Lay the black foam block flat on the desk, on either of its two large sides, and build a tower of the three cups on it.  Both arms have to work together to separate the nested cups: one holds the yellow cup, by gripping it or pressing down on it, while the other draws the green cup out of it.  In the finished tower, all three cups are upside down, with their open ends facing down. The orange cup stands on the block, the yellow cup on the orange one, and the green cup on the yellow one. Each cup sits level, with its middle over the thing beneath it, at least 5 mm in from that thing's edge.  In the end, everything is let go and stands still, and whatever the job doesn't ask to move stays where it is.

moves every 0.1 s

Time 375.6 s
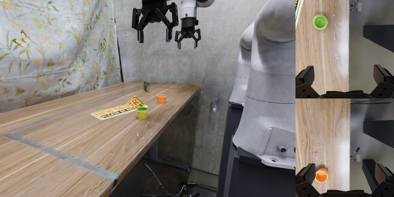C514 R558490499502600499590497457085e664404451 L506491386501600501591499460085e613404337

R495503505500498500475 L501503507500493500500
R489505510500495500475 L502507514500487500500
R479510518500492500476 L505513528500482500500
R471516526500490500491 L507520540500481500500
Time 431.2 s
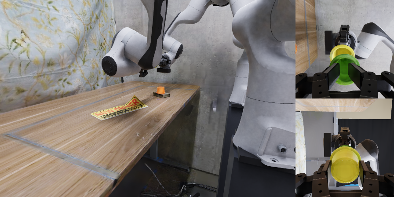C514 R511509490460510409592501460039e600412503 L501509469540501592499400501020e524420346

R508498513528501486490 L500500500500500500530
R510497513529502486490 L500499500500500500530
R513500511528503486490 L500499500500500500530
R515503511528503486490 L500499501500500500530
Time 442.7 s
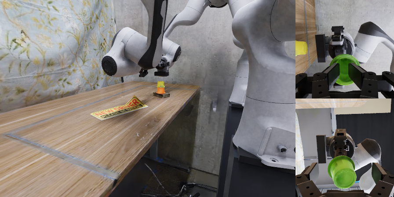C514 R506511475461502408592496461076e597414504 L501509469540501592499400501021e524420346

R494490500499502505500 L500500500500500500529
R494490500499502505500 L500500500500500500529
R494490500499502505500 L500500500500500500529
R494490500499502505500 L500500500500500500529
R495491500499502504500 L500500500500500500529
R498493501499502503500 L500500500500500500529
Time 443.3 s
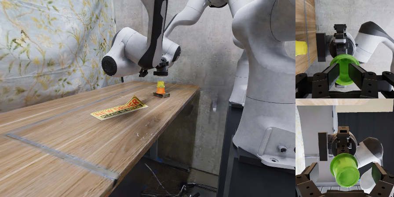C514 R504510474460501408592499460076e597414504 L501509469540501592499400501021e524420346

R500495502 L500500500500500500529
R501496503 L500500500500500500529
R502497502 L500500500500500500529
R502497501 L500500500500500500529
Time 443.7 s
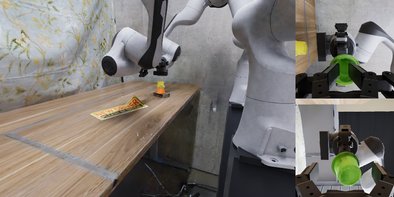C514 R504509475459500409591499459076e597414504 L501509469540501592499400501021e524420346

R502497501 L500500500500500500529
R502497501 L500500500500500500529
R503496500501504500500 L500500500500500500529
R504496499502508499500 L500500500500500500529
R506497498504512498500 L500500500500500500529
R509498496506514497500 L500500500500500500529
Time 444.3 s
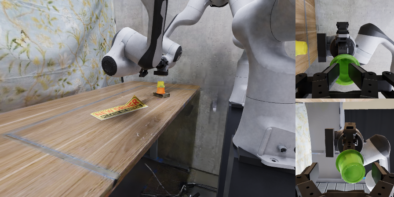C514 R503509476453499412588499453076e598413503 L501509469540501592499400501021e524420346

R511498495507512496500 L500500500500500500529
R512497494507510496500 L500500500500500500529
R510498496506507497500 L500500500500500500529
R508499497505504498500 L500500500500500500529
